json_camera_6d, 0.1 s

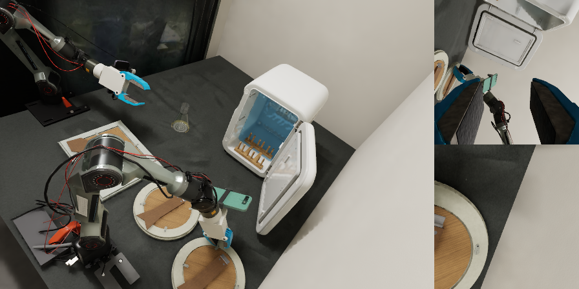R 15 328 878, 18 70 69, 94 10 -34, 25. L -284 -187 991, 86 49 -13, 43 -84 -33, 49. Camera 863, 27 -67 -69
{"right": {"position": [0.015, 0.328, 0.878], "rotation": [0.303, -0.703, 0.643, 0.936, 0.095, -0.338], "gripper": 0.025}, "left": {"position": [-0.284, -0.187, 0.991], "rotation": [0.270, -0.229, 0.935, 0.430, -0.840, -0.330], "gripper": 0.049}}

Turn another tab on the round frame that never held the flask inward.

{"right": {"position": [0.007, 0.337, 0.873], "rotation": [0.305, -0.694, 0.652, 0.940, 0.110, -0.323], "gripper": 0.025}, "left": {"position": [-0.283, -0.187, 0.991], "rotation": [0.271, -0.229, 0.935, 0.430, -0.840, -0.331], "gripper": 0.049}}
